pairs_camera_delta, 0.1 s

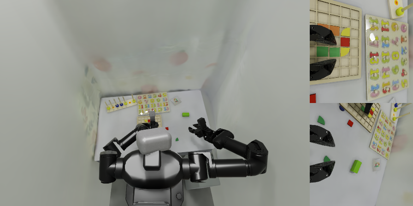R 306 197 1385, -32 -14 94, 87 -44 23, 36. L -19 188 1523, -3 -2 100, 100 -7 2, 36. Camera 1444, -1 -49 -87

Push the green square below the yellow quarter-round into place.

R: position x=+0 y=+0 z=+0 rotation rx=+0.0 ry=+0.0 rz=+0.1 grip=+1 | L: position x=+0 y=+0 z=+0 rotation rx=+0.1 ry=-0.1 rz=+0.0 grip=+2
